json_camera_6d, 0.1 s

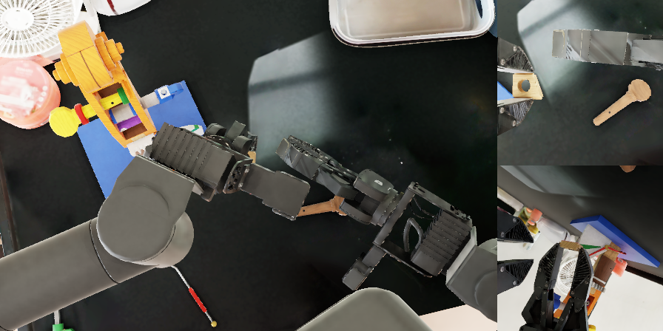R 57 -25 817, -81 -53 26, -39 15 -91, 21. L -9 -12 850, 21 -2 98, -40 91 10, 33. Camera 928, 0 -18 -98
{"right": {"position": [0.057, -0.025, 0.817], "rotation": [-0.438, 0.835, 0.332, -0.393, 0.153, -0.906], "gripper": 0.021}, "left": {"position": [-0.009, -0.012, 0.850], "rotation": [0.892, 0.413, -0.181, -0.401, 0.910, 0.101], "gripper": 0.033}}

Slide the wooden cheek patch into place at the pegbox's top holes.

{"right": {"position": [0.058, -0.025, 0.817], "rotation": [-0.439, 0.835, 0.333, -0.396, 0.153, -0.905], "gripper": 0.022}, "left": {"position": [-0.001, -0.025, 0.839], "rotation": [0.864, 0.453, -0.219, -0.417, 0.888, 0.193], "gripper": 0.000}}
